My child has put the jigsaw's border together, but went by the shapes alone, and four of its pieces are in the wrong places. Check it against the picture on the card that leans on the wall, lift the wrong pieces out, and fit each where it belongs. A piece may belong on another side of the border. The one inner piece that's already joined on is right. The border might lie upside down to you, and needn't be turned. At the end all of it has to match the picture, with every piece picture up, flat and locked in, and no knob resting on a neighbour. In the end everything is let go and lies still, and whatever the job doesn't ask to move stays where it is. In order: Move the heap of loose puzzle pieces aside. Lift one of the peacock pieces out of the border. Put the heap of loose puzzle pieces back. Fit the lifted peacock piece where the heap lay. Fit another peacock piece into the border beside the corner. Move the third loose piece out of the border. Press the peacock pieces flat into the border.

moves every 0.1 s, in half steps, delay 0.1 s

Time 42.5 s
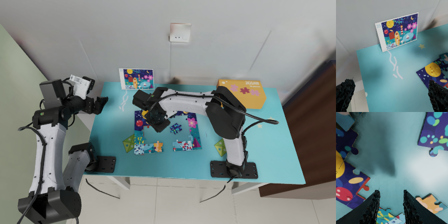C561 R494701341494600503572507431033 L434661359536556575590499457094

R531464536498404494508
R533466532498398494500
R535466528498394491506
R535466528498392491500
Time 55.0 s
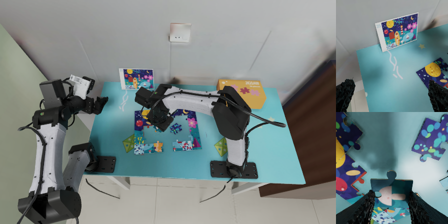C561 R496698339495600502580505440044 L434661359536556575590499457094

R479518499500508510490
R486504498501504507490
R490496497501502507490
R492492496
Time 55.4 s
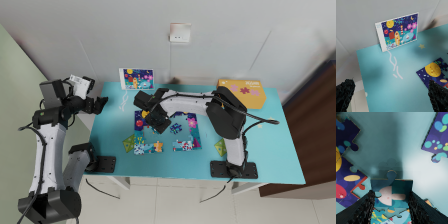C561 R494703339493600503577507437044 L434661359536556575590499457094

R493492495
R498492494
R498492494
R499492493
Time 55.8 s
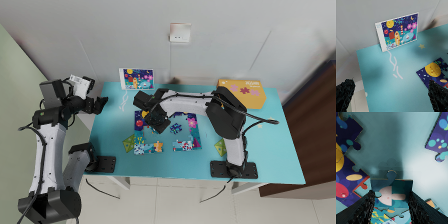C561 R493703340492600504577508437044 L434661359536556575590499457094

R499490493
R499490493
R498490494
R499490493
R499490493
R499490493
R499490493
R499490493
R499490496
R498490497
R497488500
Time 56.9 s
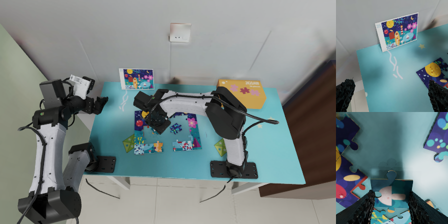C561 R494703339493600503577508437044 L434661359536556575590499457094

R497488500
R497488500
R497488500
R497488500
R497488500
R497490500
R498490501
R501492502500500500490
R502494503499500498490
R504500502498500497490
R506504501
R506510501497500492490
R507516499497500492490
R510520500495500491490
R510526500494500489490
R512528499494500489490
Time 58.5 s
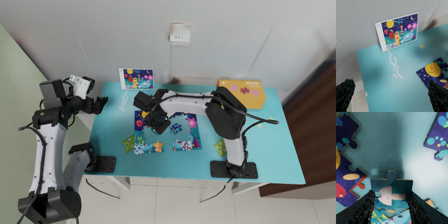C561 R493703339492600503577508437044 L434661359536556575590499457094

R512528499494500489490
R510524500494500489490
R510522500494500489490
R509524498495500491490
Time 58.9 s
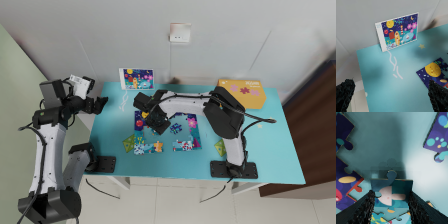C561 R494705339494600502577506437044 L434661359536556575590499457094

R508524497497500492490
R508520497497500492490
R509520498497500492490
R509520498497500492490
R508520497497500492490
R508520497497500492490
R509520498497500492490
R509520498497500492490
R508520497497500492490
R508520497497500492490
R509520498497500492490
R509520498497500492490
R509520498497500492490
R509520498497500492490
R509520498497500492490
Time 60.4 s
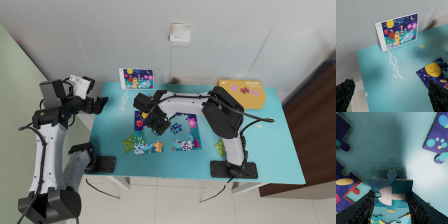C561 R494706338495600501577505437044 L434661359536556575590499457094

R506518498498500494490
R504512499
R503504500
hold
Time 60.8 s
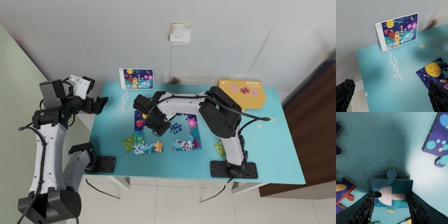C561 R495708338497600500577502437044 L434661359536556575590499457094

hold
R503502500
R504502502498500497490
R506506501
R506506501
R506506501
R506508501499500496490
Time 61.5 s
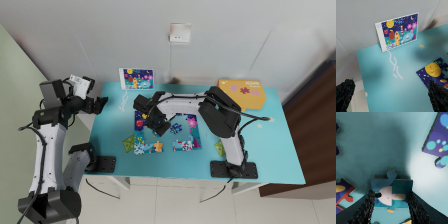C561 R495709338498600500577502437044 L434661359536556575590499457094

R506508501
R504510499
R503510498
R503510498
R503510498
R503510498
R505510496
R503510498
R503510498
R503510498
R503510498498500497522
R505510496498500497522
R505510496498500497516
R506510498
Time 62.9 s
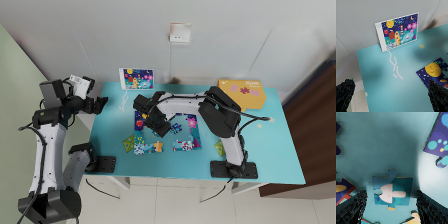C561 R494708338497600500577502437064 L434661359536556575590499457094

R508512497
R508512497
R498498501500500500500
R491484505502500506500
R485464507506500511500
R482444509508500517500
R480428510510500520500
R477410513513500526500
R484412512512478521500
R492424509507456515500
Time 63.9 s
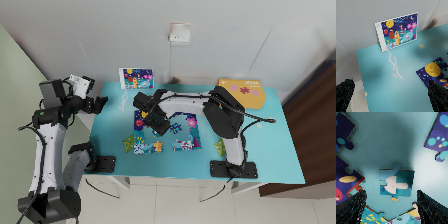C561 R493703339492600503577508437065 L434661359536556575590499457094

R506438508503430508500
R517440509501412502500
R529442510501400502500
R534444511503396500500
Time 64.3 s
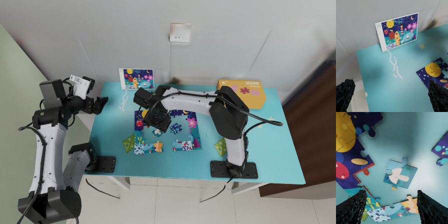C561 R493698339490599500593510464065 L434661359536556575590499457094

R541448506502392499500
R539448505503390500500
R538448506504388502500
R539448507504388502500
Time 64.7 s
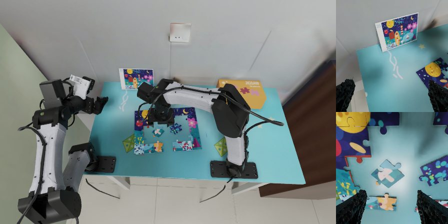C561 R498696340495600495599506512065 L434661359536556575590499457094

R540448509505388503500
R540446512507388505500
R543448512508390504496
R544446514509390505500
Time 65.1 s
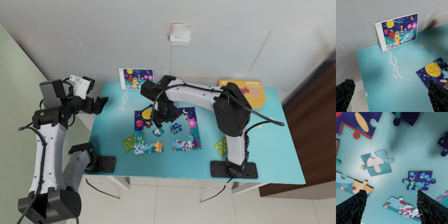C561 R503694340499600491580506560065 L434661359536556575590499457094

R545450515511390504500
R549454517511390504500
R554460516512388503500
R558466513511388501500
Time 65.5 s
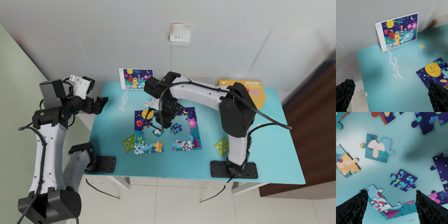C561 R508690342500600493539506592062 L434661359536556575590499457094

R557468511511390501500
R554468513511390504500
R552472515512390506500
R551476516511388507500
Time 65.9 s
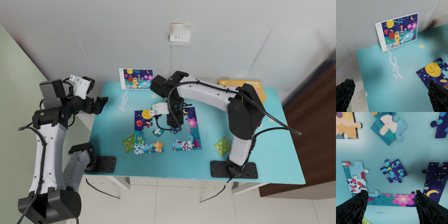C561 R515689342502600495489505599062 L434661359536556575590499457094

R535490516512400509500
R518502516513412510500
R498526514512442509500
R484540515512468509500
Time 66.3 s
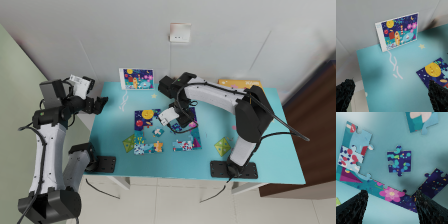C561 R521691342503600496447505584062 L434661359536556575590499457094

R478542517513488510500
R475542517512496509500
R476536514509498505500
R477528513508500504500
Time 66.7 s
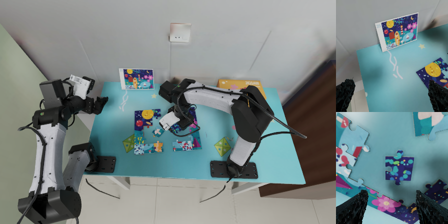C561 R520698342501600498441503580062 L434661359536556575590499457094

R484514512508500504500
R490506510507502505500
R495502509505502503500
R496500508505502503500
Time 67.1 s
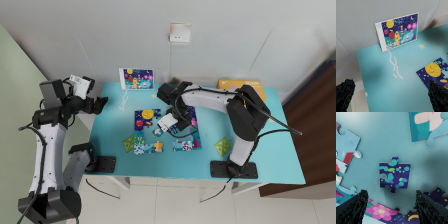C561 R518701343500600499440501580062 L434661359536556575590499457094

R496498508
R498498507
R498498507
R498498507
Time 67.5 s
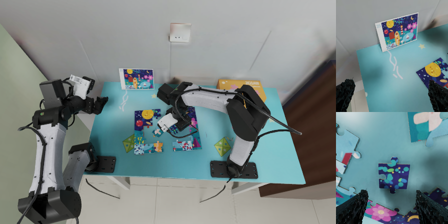C561 R518701343500600499440501580062 L434661359536556575590499457094

R498496507
R498496507
R498496507
R498496507
R498496507
R497496505
R498496504
R498496504
R500496503
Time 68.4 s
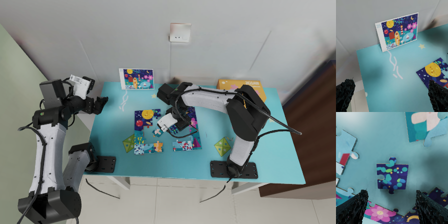C561 R518701343499600500441500581062 L434661359536556575590499457094

R500496503
R500496503
R500494503
R500494503
R500494503
R500494503
R500494503
R498496501
R496504501
R493512498
R493516498
R492514496
R492516496501500502500
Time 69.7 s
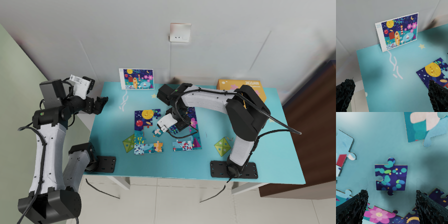C561 R518702344499600501441498581062 L434661359536556575590499457094

R492520496
R492524496500502500500
R489524496
R490520497
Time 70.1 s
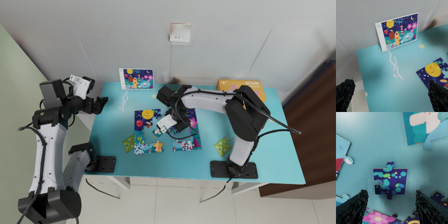C561 R517703343498600502442497581062 L434661359536556575590499457094

R496520495
R499516496
R499514496
R499514496
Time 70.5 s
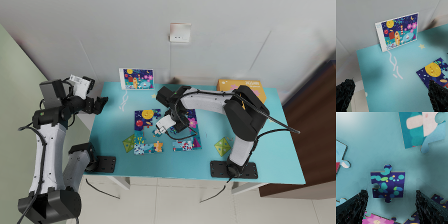C561 R516704343497600503442496581062 L434661359536556575590499457094

R499514496
R499514496
R499514496
R499514496
R500512497
R500506497
hold
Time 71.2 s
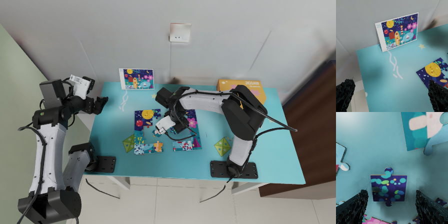C561 R516706343498600502442497581062 L434661359536556575590499457094

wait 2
R503500500
R504502499498500497500
R504506499
R506508498496500495500
R506508498496500495500
R504508499496500495500
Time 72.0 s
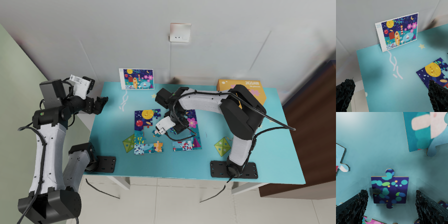C561 R516707343499600501442499581062 L434661359536556575590499457094

R504506499
R504504499
R504502499498500497500
R504504499
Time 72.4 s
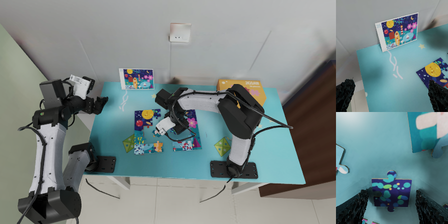C561 R516708342501600500442500581062 L434661359536556575590499457094

R504506499
R503508498
R503508498
R503508498
R503508498
R503508498
R503508498
R503508498
R503508498
R503508498
R502504499
R500498500500500500500
R500498500500500500470
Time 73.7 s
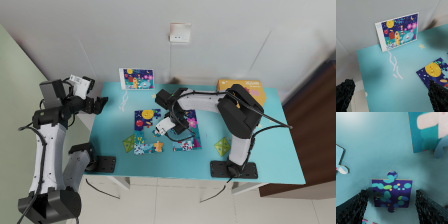C561 R516709342501600500442501581062 L434661359536556575590499457094

R500500500500500500470
R500500500500500500484
R500500500500500500488
R502500499500500500488
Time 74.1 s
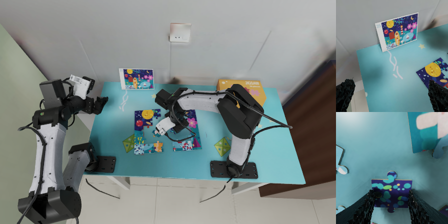C561 R516709343501600500442501581044 L434661359536556575590499457094

R502500499500500500488
R498486501502500503490
R494472505506500508490
R491454507510500513490
R486436511515500519490
R485414527511514514490
R488402540506528508490
R488394568500544500490
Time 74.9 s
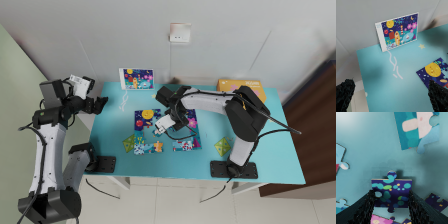C561 R514702344495600505444493583044 L434661359536556575590499457094

R496392585493556495490
R506424595486562488490
R511452588478564485490
R509508547479550486490
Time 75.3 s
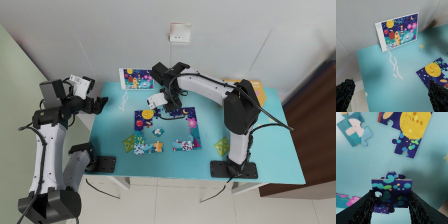C561 R507686361492599508467490594044 L434661359536556575590499457094

R503550510483534488490
R504568486486522488490
R493568488491516492490
R482558496496512498490
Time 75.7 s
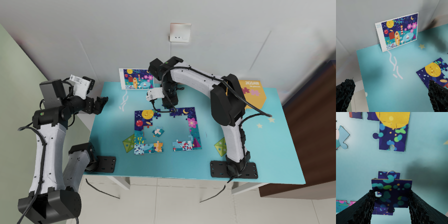C561 R507693366499600502484498599044 L434661359536556575590499457094

R478546505501510502490
R481532508502508503490
R483524508502506503490
R489516506
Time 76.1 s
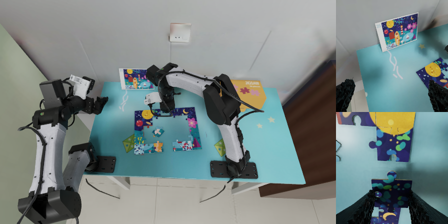C561 R505700365500600501488499599044 L434661359536556575590499457094

R494512502
R497508502
R498506501
R498506501
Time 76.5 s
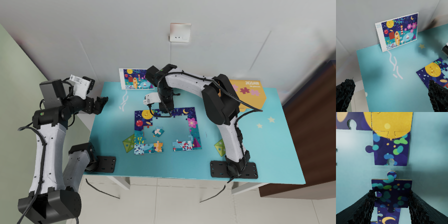C561 R504701366499600502490498599044 L434661359536556575590499457094

R498506501
R498506501
R500506500
R500506500
R500504500
R500504500
R500504500
hold
R500504500
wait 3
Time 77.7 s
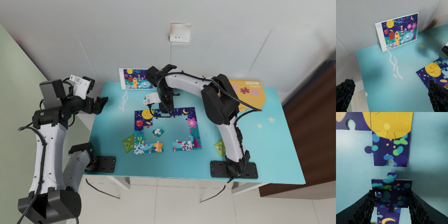C561 R504701366500600501490499599044 L434661359536556575590499457094

hold
R497506500
R494510499501502502490
R494510499
R494512499
R491514502501502502490
R493512501
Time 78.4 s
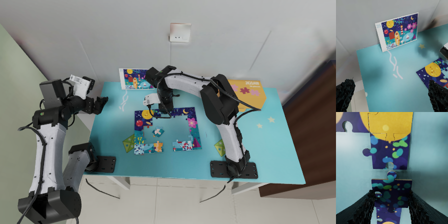C561 R503703366499600502491498600044 L434661359536556575590499457094

R494508499
R496502498
hold
hold
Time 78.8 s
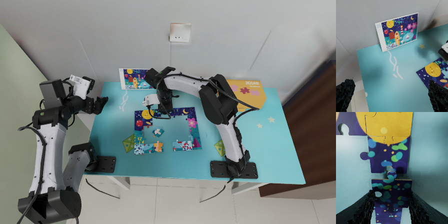C561 R503704366499600502491498600044 L434661359536556575590499457094

hold
hold
R498500497
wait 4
R503500500499500498490
R504502499498500497490
R504510499496500495490
R506514498495500497490
R506512498495500497490
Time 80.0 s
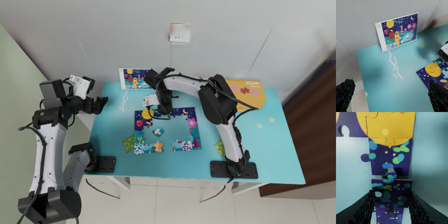C561 R502706365500600501491499600044 L434661359536556575590499457094

R504506499
R504504499498498497490
R504506499
R504508499495500497490
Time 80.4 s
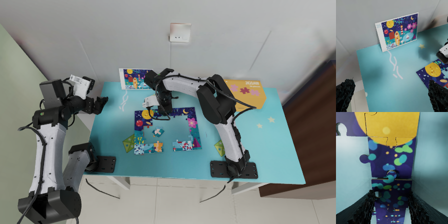C561 R503707365501600500491500600044 L434661359536556575590499457094

R504508499
R509514495493500495490
R512516493492500493490
R524538481487500487490
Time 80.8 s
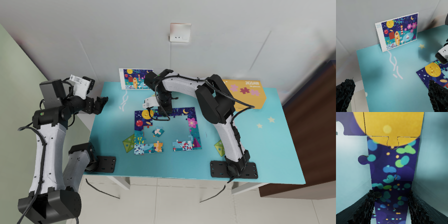C561 R503708365502600499491501600044 L434661359536556575590499457094

R536560469481500482490
R552586453473500473490
R568610438466500466490
R574616432463500463490
R577622429462500461490
R575618431462500461490
R574614432463500463490
R549578456476500476490
R524542479487500487490
R510520490493500495490
R500504500500500500490
R502506499
R503508498
R503508498499500498518
R503508498499500498518
R503508498499500498514
R504508499
